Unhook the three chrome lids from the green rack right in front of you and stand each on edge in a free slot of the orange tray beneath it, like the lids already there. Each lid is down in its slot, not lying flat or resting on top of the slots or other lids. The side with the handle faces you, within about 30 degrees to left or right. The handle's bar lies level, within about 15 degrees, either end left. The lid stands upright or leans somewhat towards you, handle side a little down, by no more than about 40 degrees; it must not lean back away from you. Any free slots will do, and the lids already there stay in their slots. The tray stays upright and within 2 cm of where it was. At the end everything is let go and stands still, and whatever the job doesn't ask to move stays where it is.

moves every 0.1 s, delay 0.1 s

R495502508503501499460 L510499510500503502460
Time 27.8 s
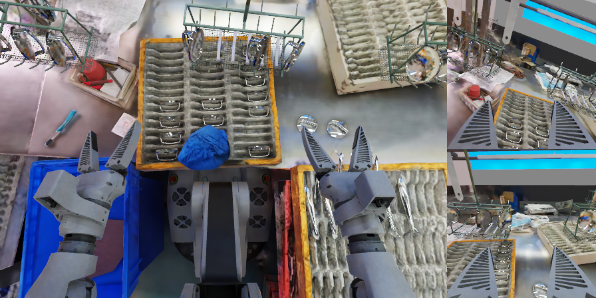C578 R567632289502535594600500498119e543592127 L437634290503536593594467510119e449594128

R490504516506502499460 L520498520500506503460
R486505520507502499460 L525494526501508504460e463536523
R486504522508502498481 L526493527501509504460e460537529
R486504523508502498491 L529494527501510505467
R492502514505502499500 L517496518501506503491
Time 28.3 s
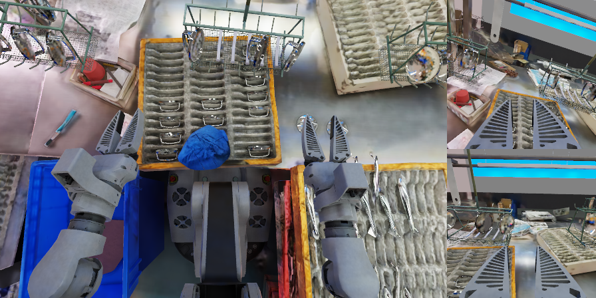C578 R562635296505526596600498495056e542597130 L446633298510536593596471501041e439605135

R492501515506502499500 L516496518501505503500
R488503520508502499500 L521498523500507504500
R485505524509502499500 L525496527501509505500
R491502516506502499500 L514496518501505503500e485518530
R492501517505502499500 L514497519501505503500
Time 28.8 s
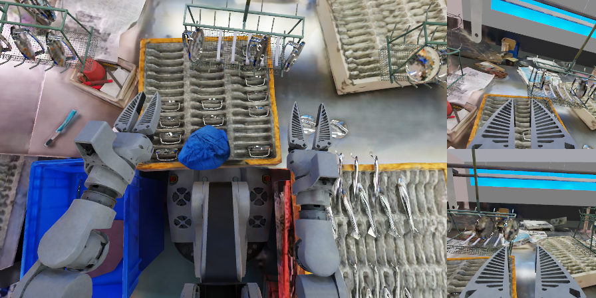C578 R556637306510514599599496491055e540606138 L458631310520536591597477487031e431621154

R489502522507503499500 L522499523500507504500
R486503525509503499500 L526497528501508504500
R491500517506501499500e503517517 L515496519501505503500
R493499517506501499500e504516517 L514497519501505503500
R492500519506502499500 L518499521500507503500
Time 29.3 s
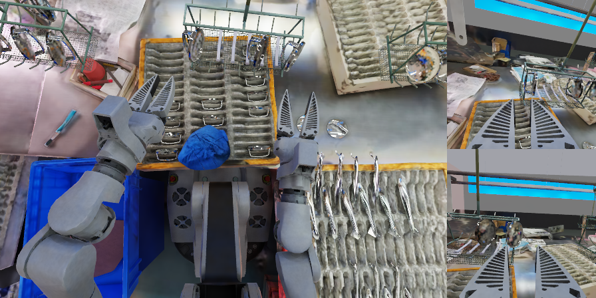C578 R552639315514503599599495486055e538614147 L467630320527537589596483477031e425628172

R491501519506502499500 L518499521501507503500
R494499516506501499500 L516498518501505503500e486502531
R495499511504501500500 L509499512500503502500e488500521
R497498509 L505500510500503502500
R497499508503501500500e505507509 L506501509500503501500
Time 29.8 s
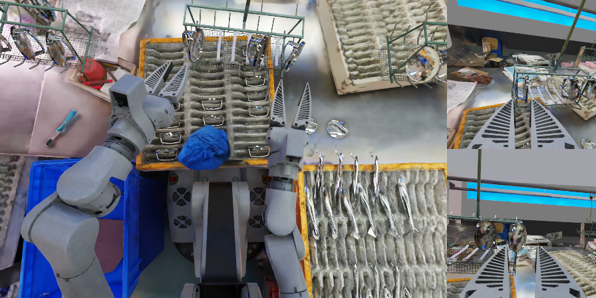C578 R549640322516495599598495483055e538620155 L474630328534538586594487469031e420631186

R498500507e507508510 L507501508500503501500
R497499507 L507501507
R498498506502500500500 L506502505500502501500
R498500504 L505502505e491497508
R498500504502500500500 L504501505e490497509
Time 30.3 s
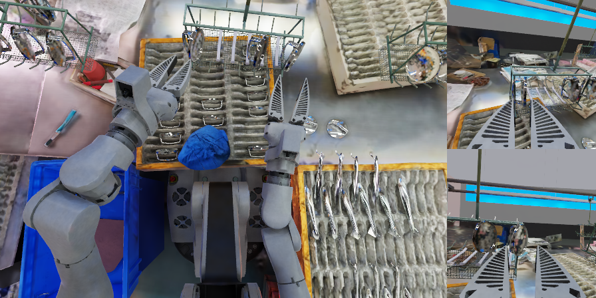C578 R549640325517492598598495482055e539623159 L477631331536538585593489466031e418631192

R498499504 L503500505500502501500
R498499505502501499500 L503500505
R499499503 L502500503
R498499501
R499499500 L501502500
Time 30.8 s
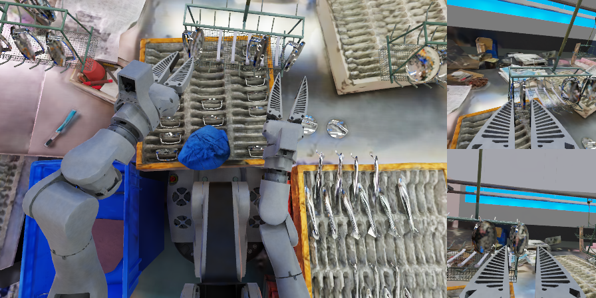C578 R548640326518490598598494481055e539624161 L478630334537538585593490464031e415630195

L501502500
hold
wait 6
R501499508 L504503506
R502498515 L507506512501501500500
R504498519499500500496 L505506517
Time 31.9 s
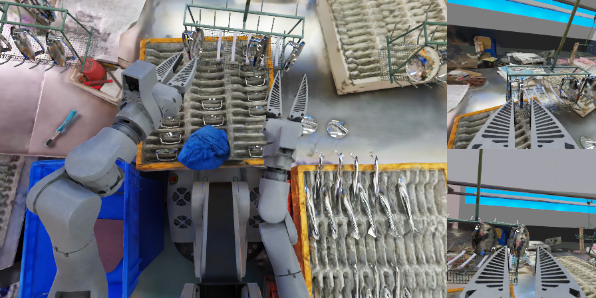C578 R548639328518489598598495481055e539625163 L480632335539539584592489463031e416630196

R506500518 L503506517501500500500
R505500515 L502504515
R504500513 L501503512
R504502508 L499501508e494497504
R504502506500500500494e506504505 L498501507501500500500e493497503
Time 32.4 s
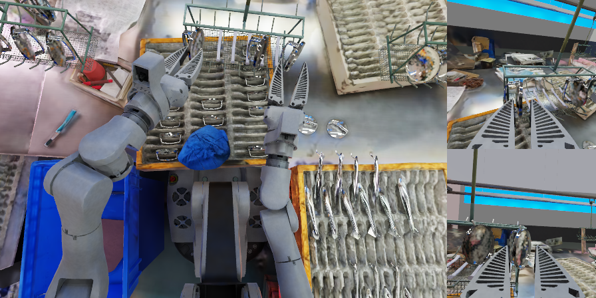C578 R549638335518489598598495481052e538627169 L483635341540538584592489462031e415630201

R504503506499500500494e507504505 L500502507
R503501507 L501502506
R501501506 L499501506
R501500506 L499501506
R502501506 L500501507
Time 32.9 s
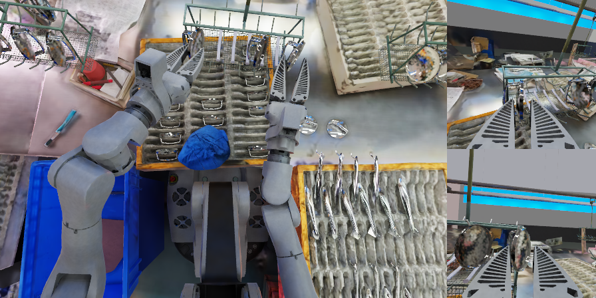C578 R550637338518489598598495481045e540628171 L484636343540537583591488461031e414629203

R502502505 L499501505501499500500
R502503502500500500494 L497500503501499500494e497499499
R502504501500500500494 L497500502501499500494
R502502500500500500488 L498501500500500500488
R503500500500500500488 L499501500500500500488
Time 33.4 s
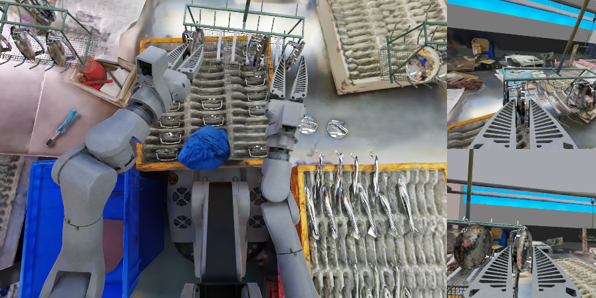C578 R550638340518489598598495482036e540629172 L484636345540536584591489461022e414629204

R503500500499500500488 L499501500500500500489
R503500500499500500488 L499501500500500500491
R503502500500500500488 L499501500500500500495
R502503500500500500490 L499502500500499500495
R502503500499500500491 L499502499500499501495
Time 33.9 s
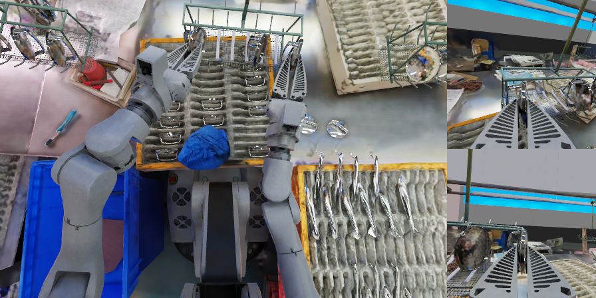C578 R550637340518489598598495481015e540629172 L484636345540536584591489461015e413629204

R501504500499500500492 L499502499499500501504
R501504500499500500495 L499502499
R501503500499500500495 L499502499
R501503500499500500504 L500502499
R501504500 L500502499
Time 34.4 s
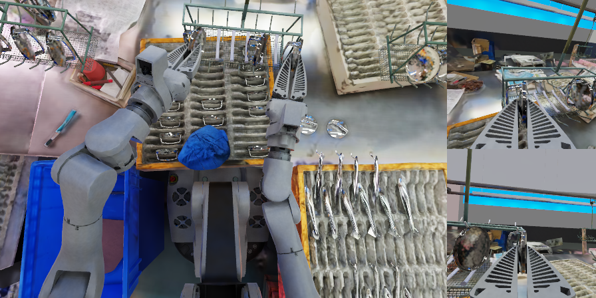C578 R550637340518489598598495481015e540629172 L484636345540536584592489461015e413629204

R501504500 L500502499
R501503500 L500502499
R501503500
R501504500
R501504500
R501503500
R501504500
R501504500
R501503500
R500503500
R501504500
R500496496 L499493496
R500488492 L499485492
R498484489 L498480491
R499485488 L498478492
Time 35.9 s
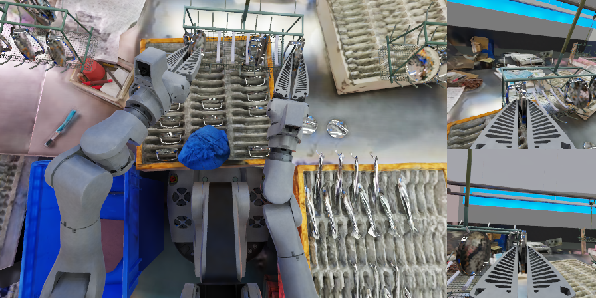C578 R550633338518489598598495481015e540628170 L484634342540538583591489461015e414629203

R498493481 L497485483
R497500473 L496492475
R497505467497498498500 L492501472497497498500
R497506463496496496500 L487504473494495497500e506502478
R497506476497497497500 L492501485496497497500e499499488
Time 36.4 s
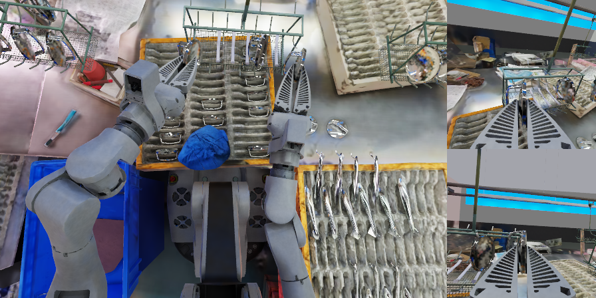C578 R549630328517490598598494482015e540624160 L482630333539538583592488462015e415630197

R497512483494495494500 L486505495493495496500
R496514482492491490500 L478510499487492494500
R498522481490490487500 L479510502485491492500
R496525484489489487500 L473514506484490492500
R495527487489489487500 L470519508482489491500e480491530
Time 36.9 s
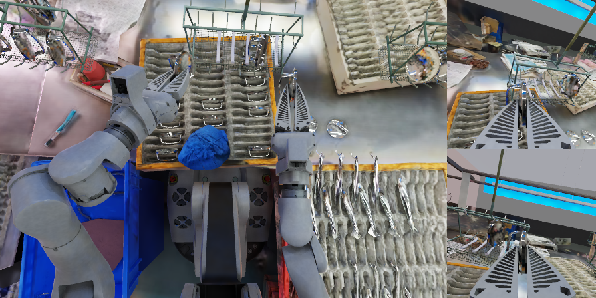C578 R546637317503501600597477498015e550618148 L476635327536550579593472475015e416629199

R496527489489489487500 L469523509480488490500e432462524
R496528491489490487500 L468526511480487489500e408440520
R496527492490490488500 L461534511479486491500e422437518
R497528494490489488500 L461533513482486492500e454454515
R497528495489489487500 L471526514486488492500
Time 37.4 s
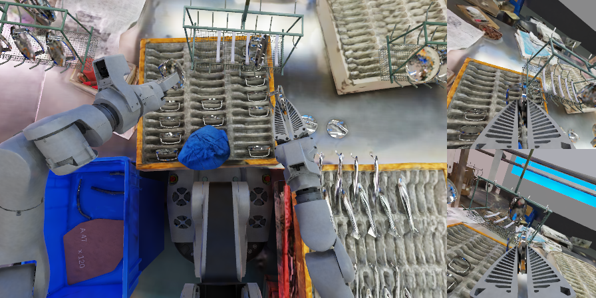C578 R543651313486521597588459522015e562616146 L467647329536567565587451502015e392614209

R497526496490490487500 L480525513487489490500
R498524498490490487500 L483525513487488489500e492487512
R498525499490490487500 L484526513488488489500e492487511
R499524500491490488500 L482526515489487490500
R498525500491489488500 L485527515489486490500
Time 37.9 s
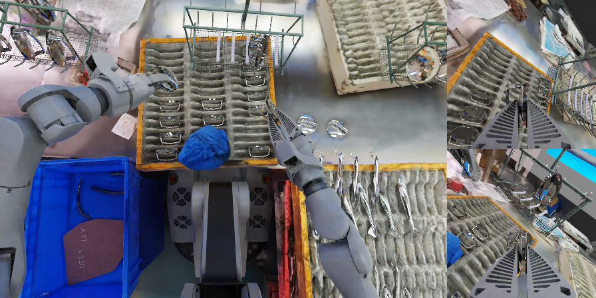C578 R541666311475543587571447546015e574619152 L459661334538575555574440530015e387606215

R498525501490489487500 L489527514489486489500e500497511
R499526501490490487500 L490528514490485489500e498494510
R500525503491490487500 L484528516491484491500
R501526503490490487500 L488529515491483491500
R502524504490490487500 L492529514491483491500
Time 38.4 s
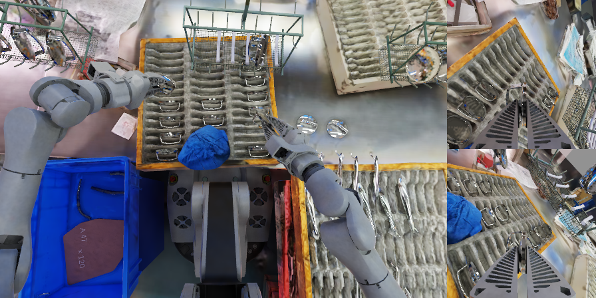C578 R538680310471564571548445568015e587622167 L454677340539577550551437558015e389607219

R503523506491490487500 L494530513491483492500e505501513
R504523508492490487500 L494530512491483493500e504497516
R505522509492490488500 L486527516491482495500
R506520509492491488500 L490526515491482496500
R507510509496495492500 L498517509494489497500
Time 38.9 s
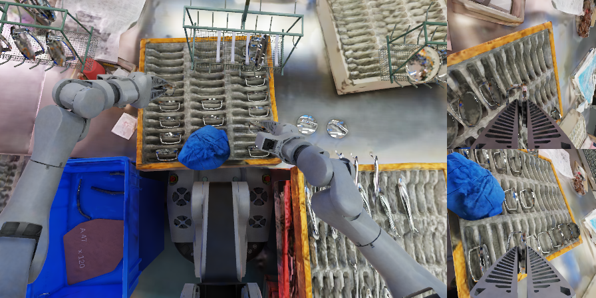C578 R536695309474581552521452585015e595624188 L452692345535581547523443579015e394610225

R506506510497497494500 L497513508496491498500e501495513
R503512504495496493500 L495515507495490498500e500492515
R504510506495496494500 L489512509495490499500
R504506508497497495500 L492509509496492499500
R503504505499498497500 L498506505498495499500
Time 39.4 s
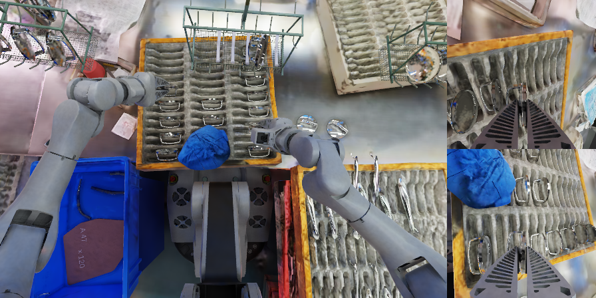C578 R537701311480588543508458590015e595624200 L452700348531584545508450586015e397610231

R501503503498498498500 L498505503498496500500e498492509
R501505501498498497500 L498507503498496500500e496489511
R501503503499498497500 L490503507498495500500
R500503502498498498500 L491502507498495500500
R500503502498498498500 L495504503498496500500
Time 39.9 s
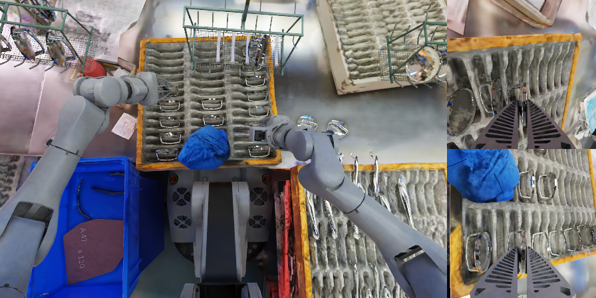C578 R537704312482590540503460592015e595624205 L452704349530585544502454589015e398608235

R500503502e504496512 L498505502498496500500e499493508
R500503501499499499500e505495511 L498505502498496500500e498491509
R505500503 L491499506
R504499502 L492498505
R503501499 L496500501
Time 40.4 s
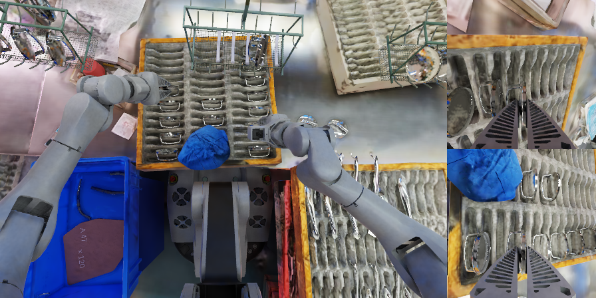C578 R537705312483591538499461592015e596623209 L452705349529586543498456590015e398606238

R502501499 L496500501
L496500501
L497500501
L497500501
L497500501
L498500501
hold
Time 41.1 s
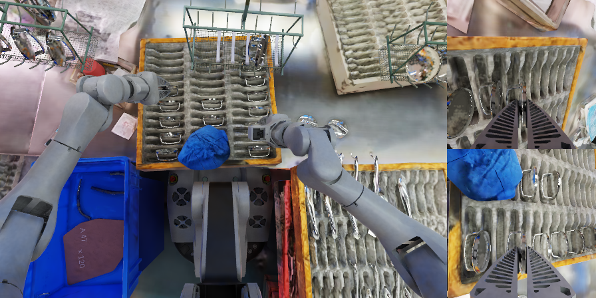C578 R537705312483591538500462592015e596623209 L452706349528586543497456590015e398606238

hold
hold
R500505501498500500500 L499505501498500500500
R500509503496500500500 L499509502496500500500
R499509505496499500500 L502509504496501499500
R498507506 L503506505497501499500
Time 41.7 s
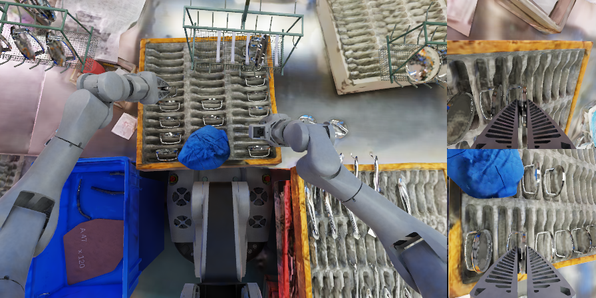C578 R538708312484593534500466594015e595623211 L450708350528587540497459591015e399606240

R498505505498499500500 L503505503e503491513
R497505503e501497512 L503504502498500500500e502491512
R497502504e503495511 L495501505
R502501506499500500500 L498502504
R502503505 L502504502499500499500
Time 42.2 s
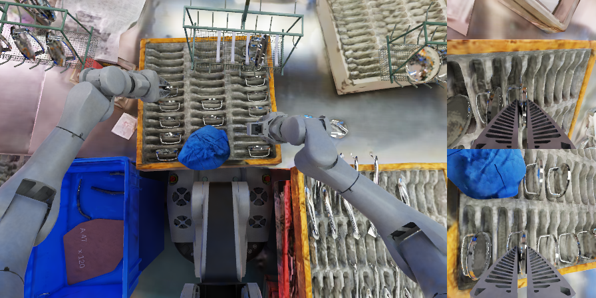C578 R537711313483594530499469595015e594623215 L450711351527589537497462593015e401603246

R500504505499500500500 L503504502498501499500
R497503502 L503503502
R497500502 L503500501
R497500500 L503500499
R498500500 L503500499
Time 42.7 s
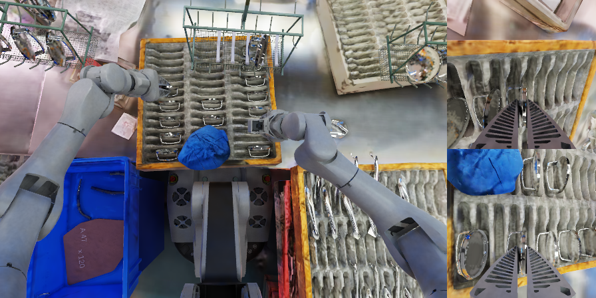C578 R538712315484594529500470596015e593623217 L450713352528589535497464593015e403602248

R498499500 L503500499
R498499500 L503500499
R498500500 L503500499
R498499500 L503500499
R498499500
R498499500
R498499500
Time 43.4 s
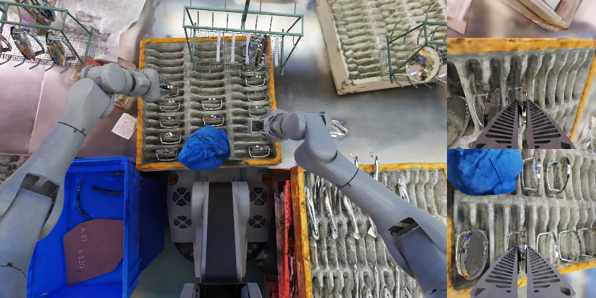C578 R538713315484594529500470596015e593623217 L451713352528589535497464593015e403603248

R498500500
R498500500
hold
hold
R499500500500500500517 L500500500500500500517
R499500500500500500517 L500500500500500500517
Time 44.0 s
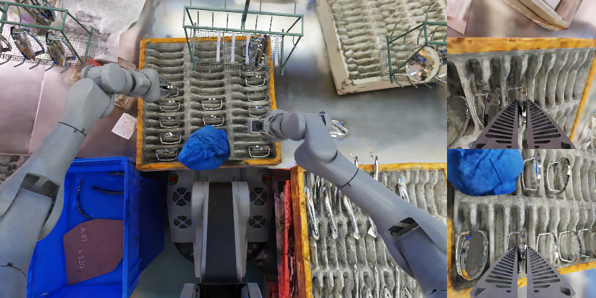C578 R538712315484594529500470596017e593623217 L451713352528589535497464593017e403603248

R499500500500500500511 L500500500500500500511
hold
hold
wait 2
R503490498503500500500 L497490497503500500500
R504480496506500500500 L494480493506500500500
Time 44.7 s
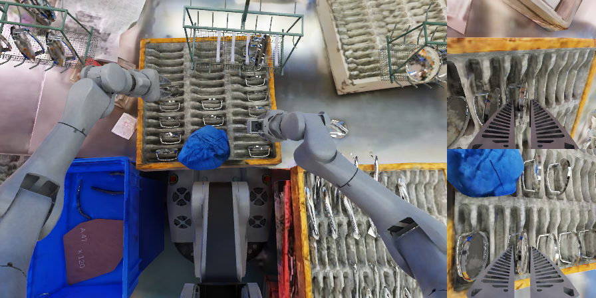C578 R537712315483594530500470595030e594622216 L451712352529589536498463593030e402602246

R510469492508501501500 L488474487508501503500
R515463489509502502500 L487471481510503505500
R527466486510503504500 L490470478512506508500
R537472484509504505500 L493473475512509511500
R538487482506503504500 L499474476511510512500
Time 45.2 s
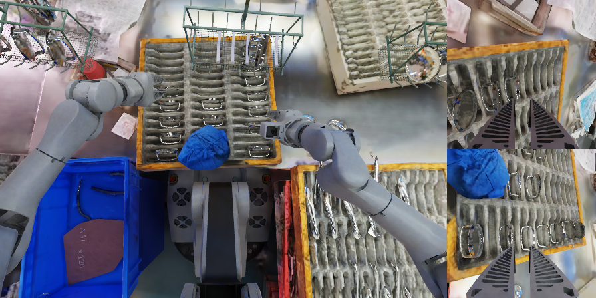C578 R545692315480586547506453588030e605616204 L449696346526583549507447585030e390601232

R532498482504501503500 L502473478511509512500
R519504485502500502500 L502482486508506508500
R506508487 L505482486508506508500e489486492
R501504494 L508475485510508510500e489484492
L505479490508506507500
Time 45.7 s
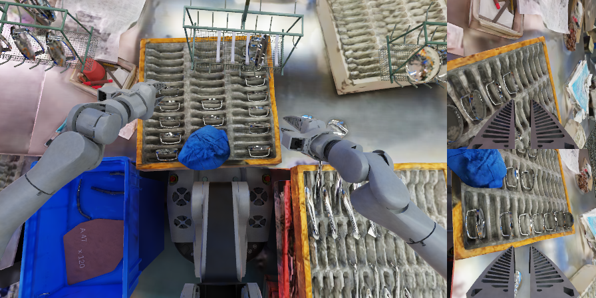C578 R556690310478582553510448585030e613608190 L452684337520577560528437572030e383595224

L508481491508506507500
L513476488510509510500
L511482490507507507500
L512482490508506507500
L516477489511508510500
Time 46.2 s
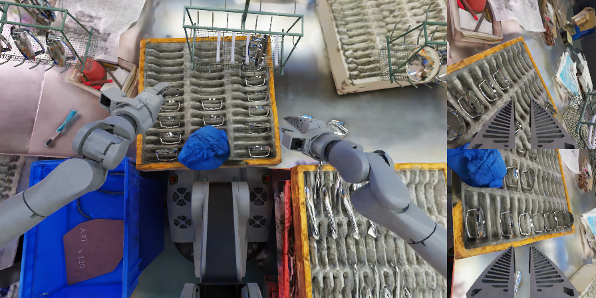C578 R556690310478582553510448585030e613607190 L457674332519570568546432557030e380591222

L514483491507506507500
L515482493507506507500
L520476492511509509500
L517481494508507506500
L517484494507506507500
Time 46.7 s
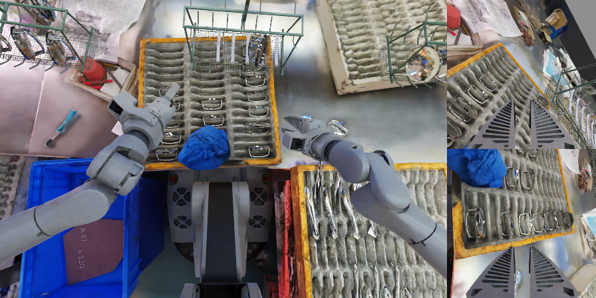C578 R556690310478582553510448585030e613607190 L466664328518562577562432539030e381593221

L523478493511509509500
L520482495508507506500
L519483496508506506500
L526478495511509509500
L521484496507507506500
